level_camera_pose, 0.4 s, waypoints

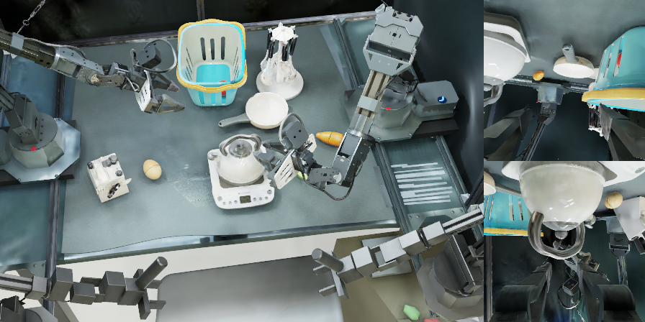R 45 1083 821, -75 29 59, -61 2 -79, 28. L -163 1088 989, 84 52 16, -25 11 96, 63. Camera 1247, 0 81 59, 100 0 0
R511771455425529559439502421028 L459772497584552516475511596063

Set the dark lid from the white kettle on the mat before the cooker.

R507773454445517582417501444028 L459772497584552516474511596063
